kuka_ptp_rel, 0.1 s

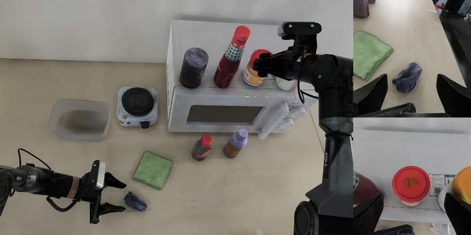R joints -10 91 -103 9 62 -11, 432 -324 379, 70 3 -72, 4 -100 0, 82. L joints -12 109 -27 93 -60 -27, 181 68 67, -10 -85 -51, -98 0 19, 63. Camera 0 -4 881, 48 -11 -87, -5 -99 10

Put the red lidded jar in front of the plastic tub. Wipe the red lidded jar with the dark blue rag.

R: PTP_REL {A1 0.10, A2 1.75, A3 -0.91, A4 0.03, A5 0.00, A6 -0.23}
R: GRIP(81.9)
L: PTP_REL {A1 -1.23, A2 2.79, A3 -1.69, A4 -0.17, A5 -0.26, A6 1.29}
L: GRIP(62.4)
